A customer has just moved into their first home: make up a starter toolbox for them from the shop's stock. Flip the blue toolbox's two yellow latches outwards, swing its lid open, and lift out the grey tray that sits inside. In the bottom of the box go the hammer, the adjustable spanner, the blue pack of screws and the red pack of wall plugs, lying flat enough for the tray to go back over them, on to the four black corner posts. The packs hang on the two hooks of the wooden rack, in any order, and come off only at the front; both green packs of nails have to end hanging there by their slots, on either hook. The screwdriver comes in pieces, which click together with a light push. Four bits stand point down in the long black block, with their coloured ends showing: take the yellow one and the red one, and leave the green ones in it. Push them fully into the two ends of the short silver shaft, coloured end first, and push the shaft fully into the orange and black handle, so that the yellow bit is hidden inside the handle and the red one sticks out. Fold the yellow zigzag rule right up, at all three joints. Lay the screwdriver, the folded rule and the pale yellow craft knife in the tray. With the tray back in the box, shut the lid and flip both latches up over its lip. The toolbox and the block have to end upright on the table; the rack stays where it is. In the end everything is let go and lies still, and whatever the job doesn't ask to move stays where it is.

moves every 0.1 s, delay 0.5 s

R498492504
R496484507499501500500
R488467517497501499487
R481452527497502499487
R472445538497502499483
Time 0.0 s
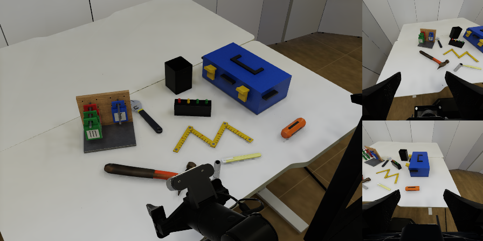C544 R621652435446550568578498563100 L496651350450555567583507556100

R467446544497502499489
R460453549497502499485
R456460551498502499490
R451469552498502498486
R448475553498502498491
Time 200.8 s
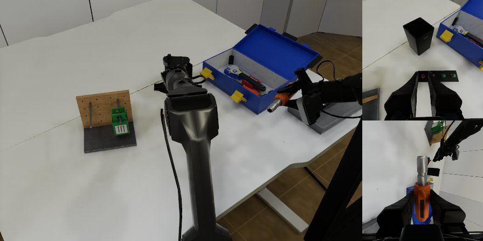C544 R569664437435555553458417536032 L499685474502576565600501496020

L501508502
L503516505499501500500
L503522507
L504522507
L503513506
L503503504
L503497503
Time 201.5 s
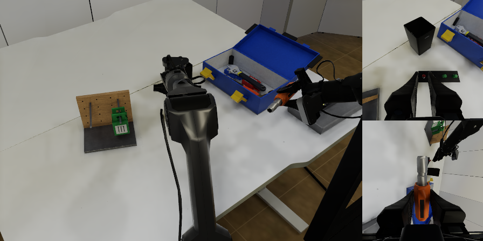C544 R569664437435555553458417536032 L498687475502576565600500497020

L503496503
L503496503
L503496502
L503497501501502501495
L503498501501501501495
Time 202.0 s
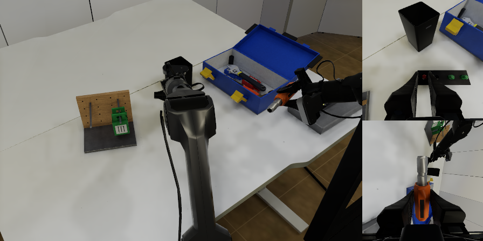C544 R569664437435555553458417536032 L498694476502577564600500496020

L503499501500501500493
L502499500500500500493
L500500499500500500494
L500500499500500500495
L500500499500500500495
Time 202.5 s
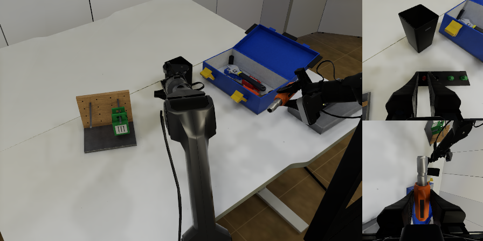C544 R569664437435555553458417536032 L499693476502576564600501496017

L500500499500500500495
L500501499500500500495
L500495499500500500506
L500490499
L500481499
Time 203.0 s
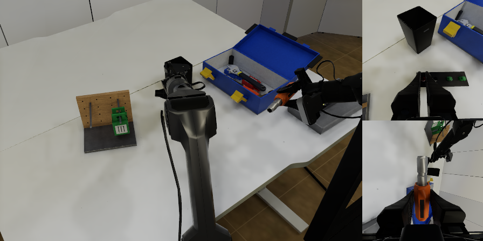C544 R569664437435555553458417536032 L499693476503576565600501495008

L501472499
L501466499
L501463499
L502466498
L502469497499500500500
L508478485494500499500
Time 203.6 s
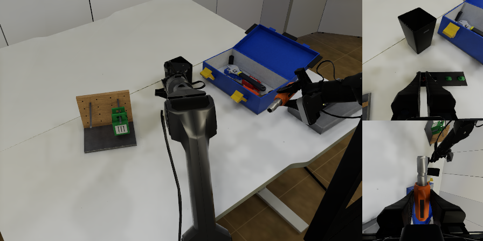C544 R569664437435555553458417536032 L499690476503576565600501495008

L514485474489500498500
L519496456482498497500
L521505442477497497500
L517517432474494499500
L513523429473493501500
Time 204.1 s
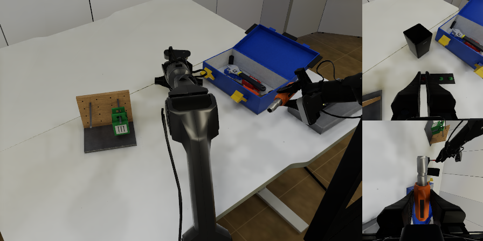C544 R569664437435555553458417536032 L500679475503577564600500495008

L508527432475492503500
L504529436478492504500
L501523451484493503500
L499517465489495503500
L498508481494497502500
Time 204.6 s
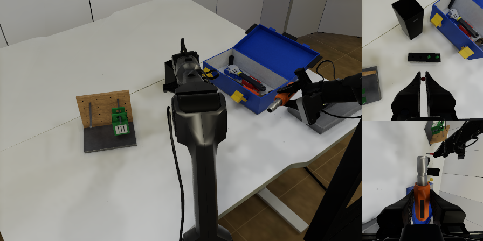C544 R569664437435555553458417536032 L508681454504592540600496500008

L498502491497499502500
L498499496
L498498496
L498498496
L498498496
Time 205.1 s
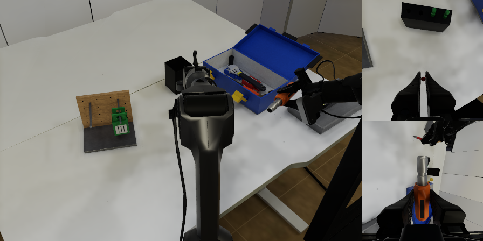C544 R569664437435555553458417536032 L510691436498598519600500508008

L498499497
L499500498
hold
hold
hold
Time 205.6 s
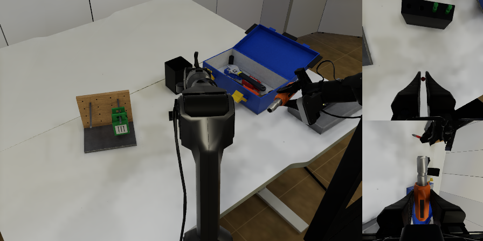C544 R569664437435555553458417536032 L510690435497598519600501509008

hold
L500506501
L499512502
L498519504
L498525508
L498527512
L497525516
L496524517
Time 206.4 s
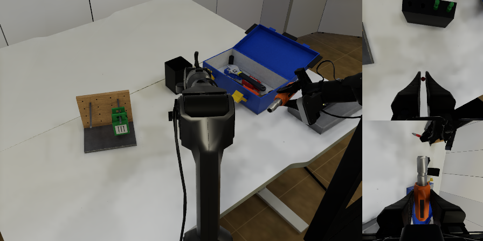C544 R569664437435555553458417536032 L509691434497598517600502509008

L496522519
L496524516
L496524512501499500506
L496519507
L496515504
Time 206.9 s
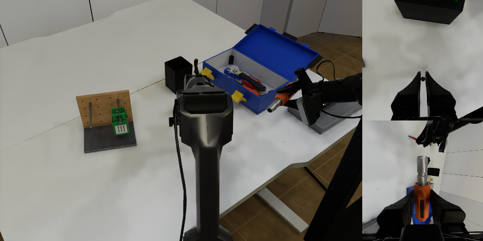C544 R569664437435555553458417536032 L509698437497598517600502508009

L497512501
L497511501
L496510501
L497510501
L497508500499499500515
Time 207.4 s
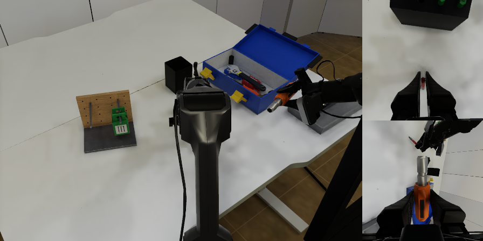C544 R569664437435555553458417536032 L509702442497598519600502508009

L498506499499499500515
L499502500500500500509
L499498501
L500497501
L500497501
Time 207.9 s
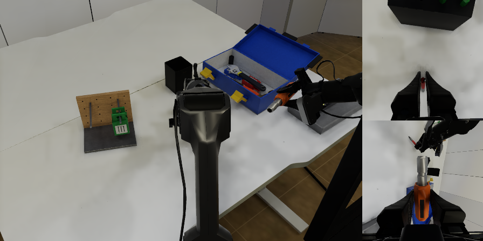C544 R569664437435555553458417536032 L509705442497598519600502508013

L500492499499500500500
L501487496
L502484482491500499500
L503481469484500498500
L504484467483500498500
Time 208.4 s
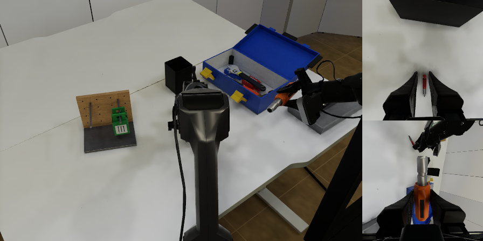C544 R569664437435555553458417536032 L508706441497598517600502509023

L504486471485500498500
L503490483491500498500
L503492492496500499500
L502493498
L502493500
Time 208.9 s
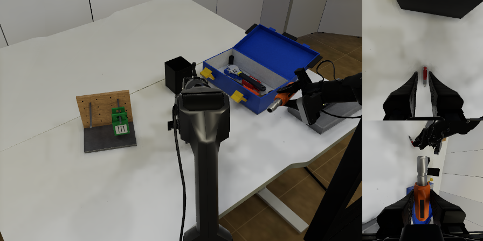C544 R569664437435555553458417536032 L508703434497600504600503509023

L502493500
L502493500
L502494500
L502497500
L502499500
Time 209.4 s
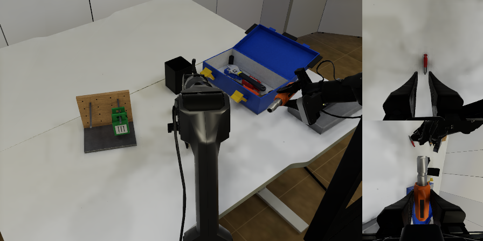C544 R569664437435555553458417536032 L509702430497600497600503509023

hold
hold
hold
R501508497498497495490 L503508502500503500500
R503516493497494490490 L506516503500504500500
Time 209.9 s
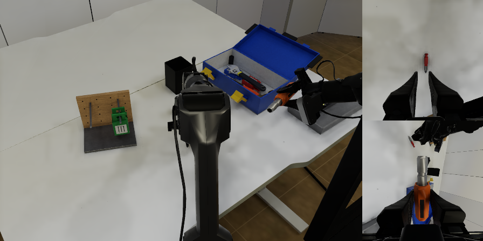C544 R569664437435555553458417536032 L509700430498600497599502510023

R502528483494484483490 L506522503500504500500
R499536474492476478490 L505527502500503500500
R484526473494467486490 L503523500
R474514475496466494490 L502517499
R470500484499472503490 L502511498
R465482506508480512490 L502509498
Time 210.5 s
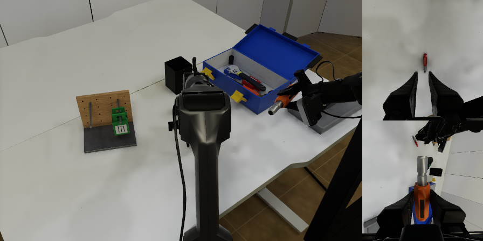C544 R571668436439562549450422537032 L510702431498600498600502507023

R461468527515486519490 L502509498
R460456541523488523490 L501509498
R462450545528488525490 L501508498
R469457528525481522490 L500506498499501500477
R474465512520475519490 L500503499500501500477
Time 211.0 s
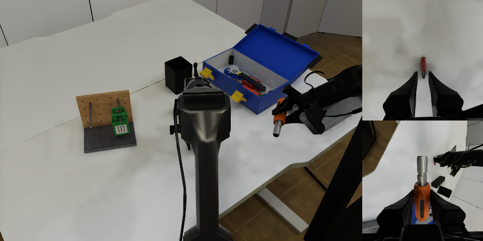C544 R566675429434572521430431518032 L510705431498600498600502506023

R482480494510474512490 L500494500500501500490
R488492482504475506490 L501486500500500500492
R493497484500484502490 L512471495501501495492
R495497491499491502490 L524456492503502491492
R496496496499496502490 L539446487505504485492
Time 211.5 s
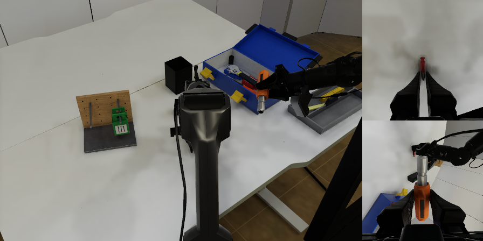C544 R554661446414544525451414483032 L511707431498600497600502505008

R496496498498498502490 L550446482506506481492
R496496498498498502490 L557449477507507478492
R495496498498498503490 L559451475509508476492
R496497498 L559452473510507475492
R498498499 L559452473512506475492
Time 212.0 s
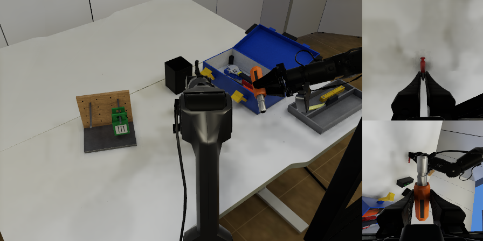C544 R553660442409541509459414469032 L515700430504600499600496504008

R499498500 L557455471514503474492
L555458470515500474492
L542467479513498478492
L530475489510496483492
L516482503507497490492
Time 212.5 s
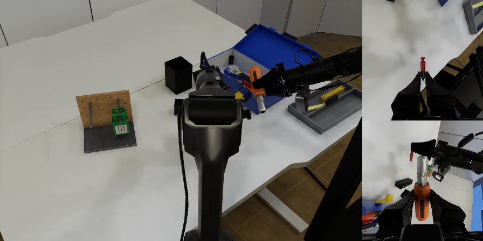C544 R552660441408539506461413470032 L540680418537593508593463492008

L507485511504498495492
L502488511503499498492
L501490508
L500494504
L500496502
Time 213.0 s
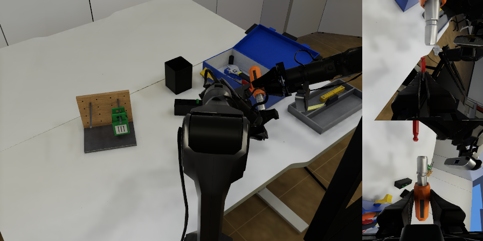C544 R552659441408539506461413470032 L555670410559578520581442488008

L500496502
L500496503
L500496502
L500497502
hold
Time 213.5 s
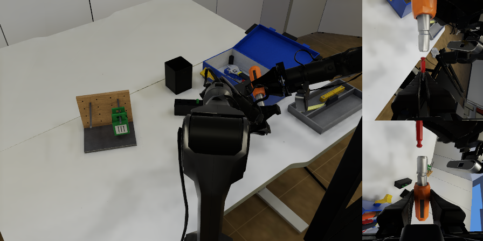C544 R552659441408539506461413470032 L556667412561576523579441486008

hold
hold
hold
L498499501499500499492
L497497502498501498492
L498497501
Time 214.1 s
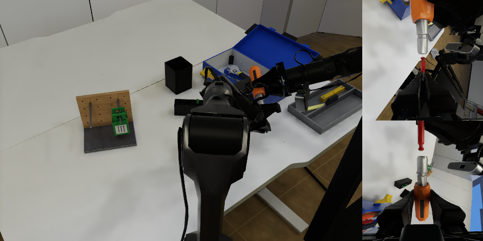C544 R552659441408539506461413470032 L556666413561576524579441486008

hold
hold
hold
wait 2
L501500502
L501499504
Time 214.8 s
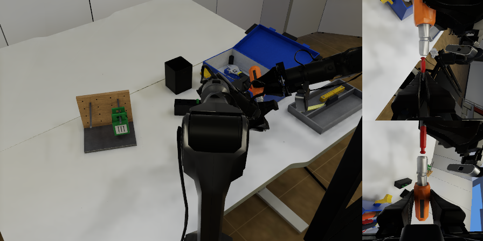C544 R552659441408539506461413470032 L555666414562575523578439487008

L501498506
L501498507
L501498506
L500498506
L499498506
L499499507501500501492
L498499507
L498500505
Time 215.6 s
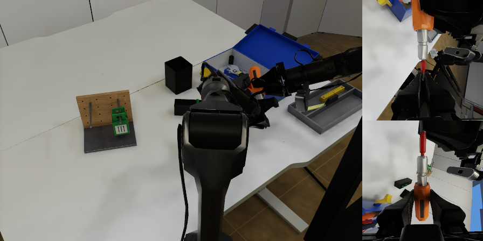C544 R552659441408539506461413470032 L556665416563574523578439487008

L497499506
L497499507
L497499508
L497498510502500502492
L497498509503500502492
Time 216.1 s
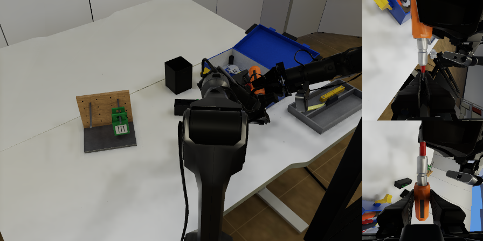C544 R552659441408539506461413470032 L556664419563574523577438487008

L496497510503499502492
L496497511504499501492
L495497511503499501492
L495496513504499501492
L496496512504499501492
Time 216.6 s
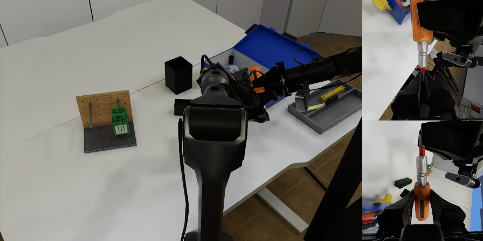C544 R552659442408538507461413470032 L556663421563574521577438487008

L496496511505499502492
R499500498 L495496511505499502492
R499500498 L496496508505498502492
R499500498 L497497505504498501492
R499500498 L498498503503498501492
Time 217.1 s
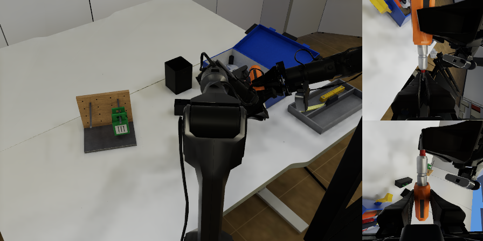C544 R552660442408539508461413471032 L556663422564574521577438486008

R500500498 L499499501503498501492
R500499498 L499500499503498501492
L499500497502498501492
L500500497
hold
hold
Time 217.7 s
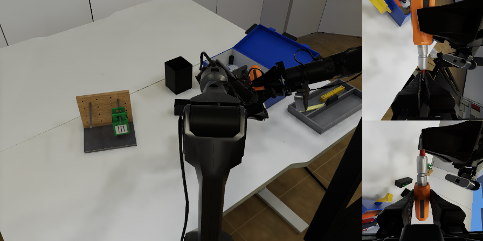C544 R552660442408539507461413471032 L555664422563575520577438486008

hold
hold
hold
hold
hold
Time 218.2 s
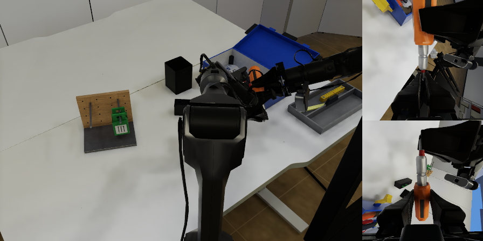C544 R552660441408539506461413470032 L555664421563575521578438487008

hold
hold
L500499500500500501516
L500500500500500501516
L500500500500500500512
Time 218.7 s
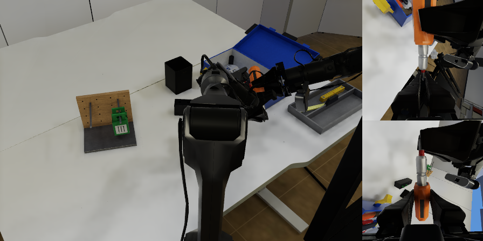C544 R551660441408539506461413470032 L555664421562575523578439487008

hold
hold
hold
L493492497
L487485495
L482480493499500500500
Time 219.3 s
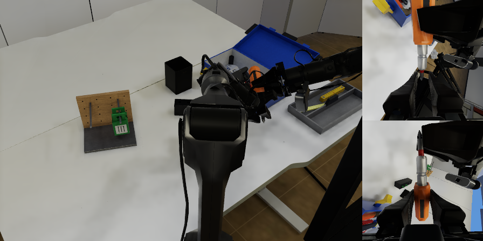C544 R552659441408538506462413470032 L555664421562575523578439487023

L480478492
L486485494
L492492496
R501500510498506500490 L496498498
R503499520495512501490 L499499498
R508499540488523503490 L499499499
R513498556482533504490 L498499499
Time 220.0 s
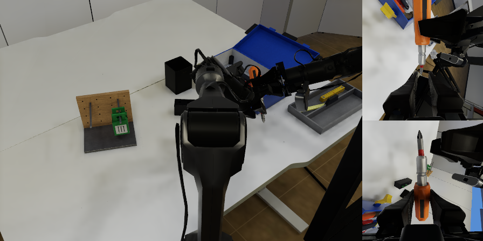C544 R552659441408538506462413470032 L550657419562575524578439487023

R522502566477540505490
R528506569473544506490
R534511565470544507490
R538515559469544508490
R540522549466543509490
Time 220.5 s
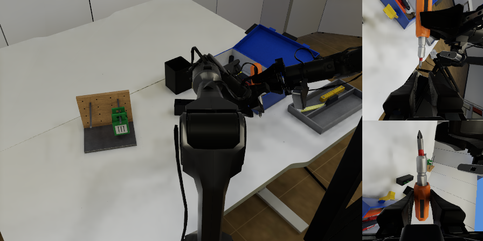C544 R553659450410538520459410486032 L550657419562575523578439487023

R541526541465542509490
R540529530463540511490
R538531521462539512490
R536531513461539514490
R534530508461540515490
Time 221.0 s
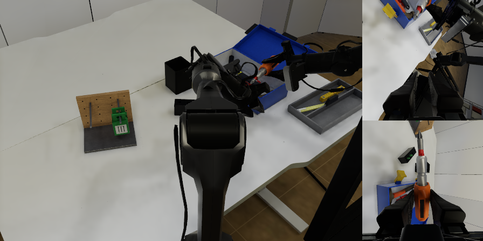C544 R564662471427545551472411537032 L549656419562575523578439487023

R533529503462542515490
R534528501464544514490
R536527499466545512490
R537525497468546512490
R536523494469547511490
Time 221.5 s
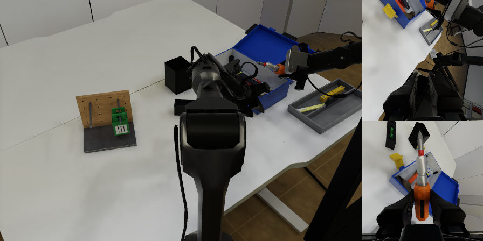C544 R581673481452566557525448582032 L549656419562575523578439487023

R535522492470548511490
R534520489471549510490
R534519487473550508490
R534517485474552507490
R534515483475553505490
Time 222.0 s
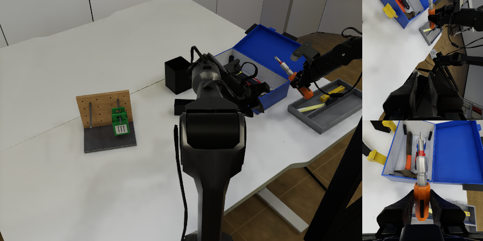C544 R593681481469582548574489566032 L549656419562575523578439487023

R533513480476553503490
R533512478476553502490
R531510477478552500490
R529508477479550499490
R522506480484540498490
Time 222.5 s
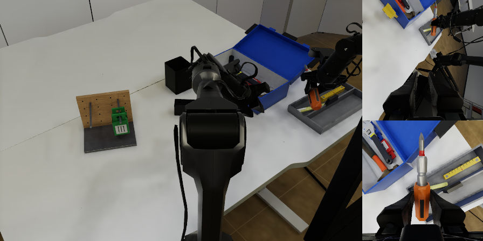C544 R608687477486594531599514501032 L549656419562575523578439487023

R517504483487531498490
R510504488491517498490
R506503493494508499490
R503503496495503499490
R503503496496501499490
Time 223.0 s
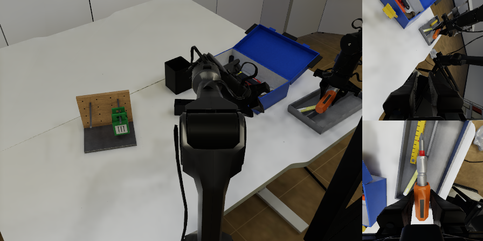C544 R622691470499600509569507428032 L549656419562575523578439487023

R502503496496500499490
R503504496496500499490
R502503496497500499490
R501502498
hold
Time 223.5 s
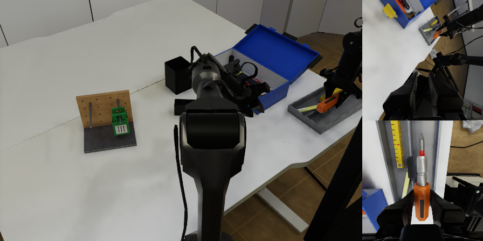C544 R624691468500600505558504419032 L549656419562575523578439487023

hold
hold
hold
R500507500
R500515500
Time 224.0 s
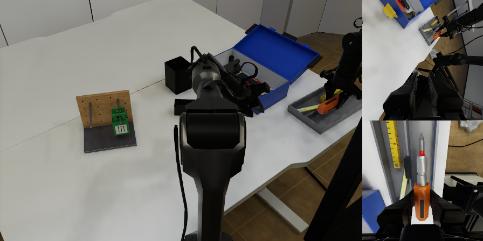C544 R624692467501600502558501418032 L549656419562575523578439487023

R499527500499500500490
R499537500
R499533500
R499526500
R499514501
R499508500
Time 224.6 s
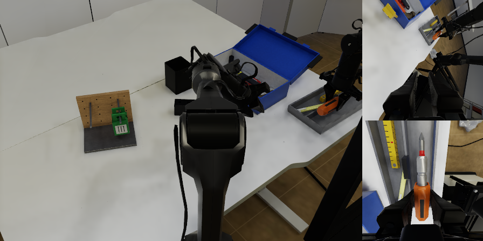C544 R624695467502600500558499418032 L549656419562575523578439487023

R500504499
R500503498
R500502498
R500502498
R500502498500499500514
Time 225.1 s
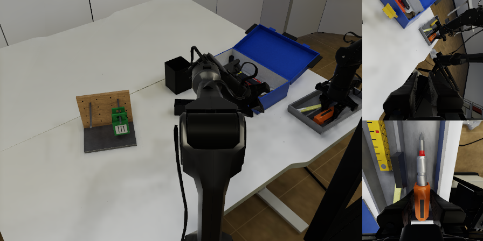C544 R624704467502600500558499419032 L549656419562575523578439487023

R500501499500499500507
R500501499500500500506
hold
hold
hold
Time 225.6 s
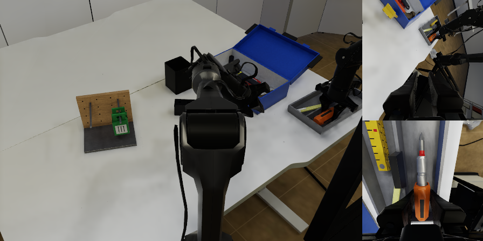C544 R624705467502600500558499419032 L549656419562575523578439487023

hold
hold
hold
hold
hold
